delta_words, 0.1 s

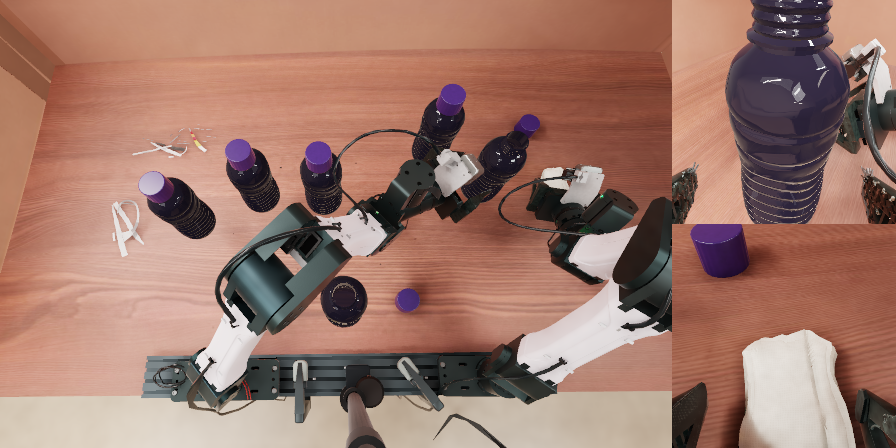R 471 766 334, 15 51 85, 98 1 -18, 80. L 248 660 314, 87 22 44, 45 0 -89, 91. Camera 787, -2 95 31, 100 2 0

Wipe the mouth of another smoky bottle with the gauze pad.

R right 6 down 2 away 11 tipaway 1 ccw 1 close 9 L right 13 down 37 away 3 tipnear 1 tipleft 1 open 1
